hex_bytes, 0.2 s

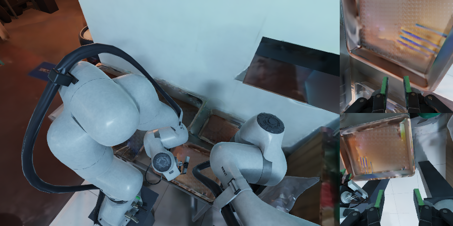R 228 714 287, -7 99 10, 82 11 -57, 53. L -19 936 394, 3 91 42, -21 42 -88, 30. Camera 1066, 0 80 60, 100 0 0

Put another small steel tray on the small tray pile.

80170F86880F7D17E579075474E8497C57CF7ABABE
